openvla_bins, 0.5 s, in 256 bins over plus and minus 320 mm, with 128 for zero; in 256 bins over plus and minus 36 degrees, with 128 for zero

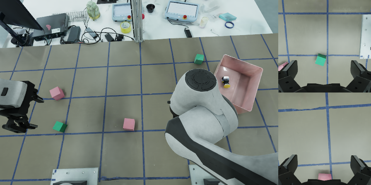R 155 104 630, 4 41 91, -6 91 -41, 85. L -363 75 509, 6 40 91, 2 92 -40, 85. Camera 876, -4 -41 -91

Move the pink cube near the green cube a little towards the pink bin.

81 139 158 129 131 135 255 128 128 128 128 128 128 255
